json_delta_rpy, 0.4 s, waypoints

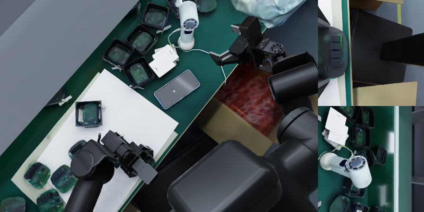R 360 -328 191, 79 22 -57, 27 -96 0, 107. L 192 100 17, -37 -9 -93, -22 98 -1, 76. Camera 167 46 1052, 15 -11 -98, -59 -81 0

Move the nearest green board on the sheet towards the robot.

{"left": {"position": {"x": 2.9, "y": 2.4, "z": -4.2}, "rotation": {"roll": 0.6, "pitch": -0.2, "yaw": -0.1}, "grip": 0.88}}
